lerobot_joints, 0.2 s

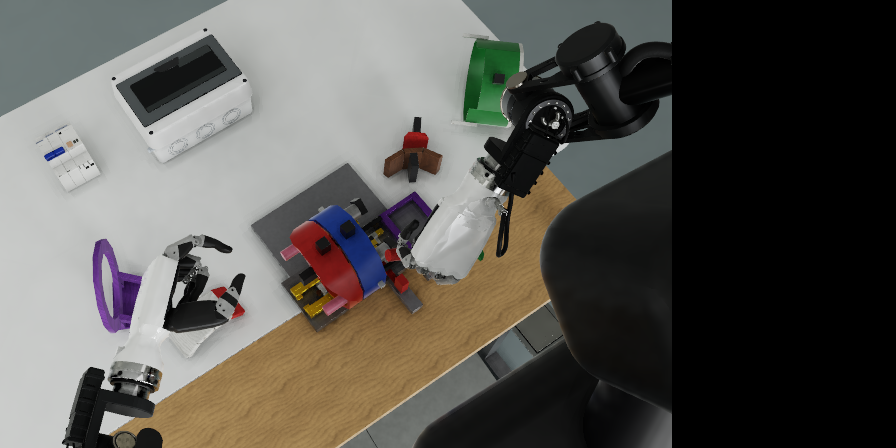R joints 111 -30 -44 96 -132 -37 25, 306 -70 224, 16 -27 -95, -81 52 -28, 8, tips -108 120 150, -122 156 165, -106 114 121, -122 112 104, -143 110 95. L joints -23 57 -38 -96 48 1 -28, 377 169 337, -9 -99 9, 98 -8 17, 28, tips 48 112 187, 51 176 197, 52 125 145, 71 130 131, 93 133 126. Camera 27 244 1173, 36 -22 -91, -52 -85 0
{"right_j1.pos": 111.0, "right_j2.pos": -30.2, "right_j3.pos": -43.7, "right_j4.pos": 96.3, "right_j5.pos": -132.3, "right_j6.pos": -36.9, "right_j7.pos": 25.5, "right_grip.pos": 8, "right_thumb_x.pos": -108.3, "right_thumb_y.pos": 120.2, "right_thumb_z.pos": 149.6, "right_index_x.pos": -121.6, "right_index_y.pos": 155.7, "right_index_z.pos": 165.2, "right_middle_x.pos": -106.3, "right_middle_y.pos": 114.0, "right_middle_z.pos": 121.1, "right_ring_x.pos": -122.0, "right_ring_y.pos": 112.1, "right_ring_z.pos": 104.1, "right_little_x.pos": -143.3, "right_little_y.pos": 110.0, "right_little_z.pos": 95.2, "left_j1.pos": -23.4, "left_j2.pos": 56.8, "left_j3.pos": -38.1, "left_j4.pos": -96.2, "left_j5.pos": 48.2, "left_j6.pos": 0.9, "left_j7.pos": -27.6, "left_grip.pos": 29, "left_thumb_x.pos": 48.1, "left_thumb_y.pos": 112.3, "left_thumb_z.pos": 186.6, "left_index_x.pos": 51.3, "left_index_y.pos": 175.8, "left_index_z.pos": 197.3, "left_middle_x.pos": 52.4, "left_middle_y.pos": 124.8, "left_middle_z.pos": 144.7, "left_ring_x.pos": 70.6, "left_ring_y.pos": 129.6, "left_ring_z.pos": 131.2, "left_little_x.pos": 92.7, "left_little_y.pos": 133.1, "left_little_z.pos": 125.7}

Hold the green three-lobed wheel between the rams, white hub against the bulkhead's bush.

{"right_j1.pos": 112.4, "right_j2.pos": -36.2, "right_j3.pos": -38.5, "right_j4.pos": 97.2, "right_j5.pos": -132.1, "right_j6.pos": -38.6, "right_j7.pos": 24.2, "right_grip.pos": 0, "right_thumb_x.pos": -108.3, "right_thumb_y.pos": 120.2, "right_thumb_z.pos": 149.7, "right_index_x.pos": -121.6, "right_index_y.pos": 155.7, "right_index_z.pos": 165.2, "right_middle_x.pos": -106.3, "right_middle_y.pos": 114.0, "right_middle_z.pos": 121.1, "right_ring_x.pos": -122.0, "right_ring_y.pos": 112.1, "right_ring_z.pos": 104.1, "right_little_x.pos": -143.3, "right_little_y.pos": 110.0, "right_little_z.pos": 95.2, "left_j1.pos": -26.2, "left_j2.pos": 47.0, "left_j3.pos": -36.7, "left_j4.pos": -92.6, "left_j5.pos": 46.4, "left_j6.pos": -4.7, "left_j7.pos": -30.0, "left_grip.pos": 31, "left_thumb_x.pos": 48.1, "left_thumb_y.pos": 112.5, "left_thumb_z.pos": 186.6, "left_index_x.pos": 51.3, "left_index_y.pos": 175.6, "left_index_z.pos": 197.3, "left_middle_x.pos": 52.4, "left_middle_y.pos": 124.8, "left_middle_z.pos": 144.7, "left_ring_x.pos": 70.6, "left_ring_y.pos": 129.6, "left_ring_z.pos": 131.2, "left_little_x.pos": 92.7, "left_little_y.pos": 133.1, "left_little_z.pos": 125.7}
